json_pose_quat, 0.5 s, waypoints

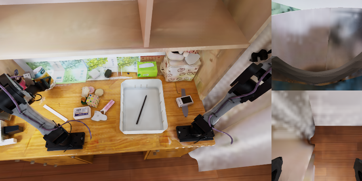R 270 -636 309, 47 -3 -88, -1 -100 3, 90. L 370 525 85, 92 -22 -32, -12 -94 32, 82. Camera -202 -12 858, 50 -3 -86, -6 -100 0
{"right": {"position": [0.270, -0.636, 0.309], "rotation": [0.015, 0.970, -0.001, 0.242], "gripper": 0.090}, "left": {"position": [0.370, 0.525, 0.085], "rotation": [0.169, 0.811, 0.045, 0.558], "gripper": 0.082}}

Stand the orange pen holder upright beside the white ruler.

{"left": {"position": [0.368, 0.519, 0.088], "rotation": [0.125, 0.742, -0.110, 0.650], "gripper": 0.077}}
